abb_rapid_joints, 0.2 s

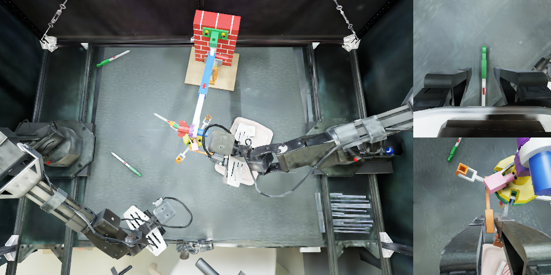R joints 16 -8 27 -40 35 57, -52 -28 215, 17 70 -69, 97 -24 0, 8. L joints -44 19 15 20 56 -98, -239 141 42, 19 -21 -96, -75 -66 0, 29. Camera -165 -10 877, 23 -1 -97, -1 -100 1
T_ROB_R: MoveAbsJ [16.1,-8.0,26.6,-39.9,35.2,56.9], vmax, fine, tool0;
T_ROB_R: g_MoveTo 7.6;
T_ROB_L: MoveAbsJ [-43.9,19.1,14.7,20.4,55.5,-98.1], vmax, fine, tool0;
T_ROB_L: g_MoveTo 28.8;

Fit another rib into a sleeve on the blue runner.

T_ROB_R: g_MoveTo 0.0;
T_ROB_L: MoveAbsJ [-43.7,19.7,15.5,21.0,53.5,-99.3], vmax, fine, tool0;
T_ROB_L: g_MoveTo 29.6;
